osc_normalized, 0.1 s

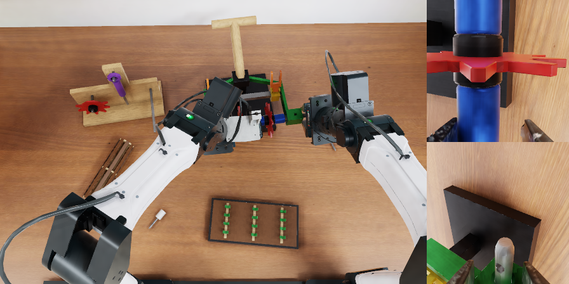R 390 -162 136, 54 23 -81, -81 -10 -57, 28. L 361 31 126, 42 -22 -88, -91 -11 -40, 37. Camera 25 41 881, 37 2 -93, 0 -100 -2

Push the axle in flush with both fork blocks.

[0.006, -0.038, -0.005, 0.082, 0.005, 0.056, 0.40, -0.022, 0.036, 0.064, -0.001, 0.003, 0.004, 0.20]
